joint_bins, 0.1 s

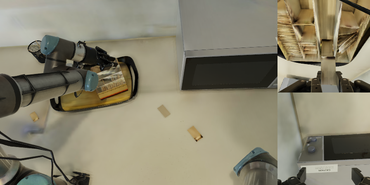R joints 44 -127 111 -94 -70 -40, 368 -459 430, 47 0 -88, 3 100 1, 87. L joints 75 -69 120 -171 -122 42, 579 240 129, 28 -62 -73, 91 42 0, 31. Camera 7 0 876, 47 13 -87, 6 -99 -11

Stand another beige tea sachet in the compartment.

128 128 128 128 128 128 255 128 130 128 125 128 128 0
